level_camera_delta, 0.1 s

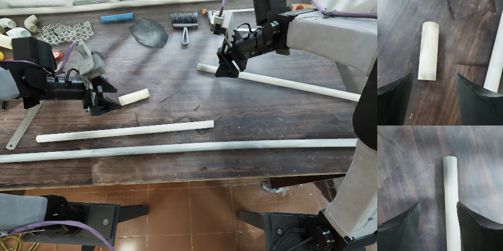R 80 486 385, -75 63 20, 29 3 96, 48. L -227 480 281, 79 54 30, 38 -3 -93, 57. Camera 540, -3 93 37, 100 3 0

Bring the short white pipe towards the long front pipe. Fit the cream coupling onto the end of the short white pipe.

R490491504503496504500 L507496500502504496499
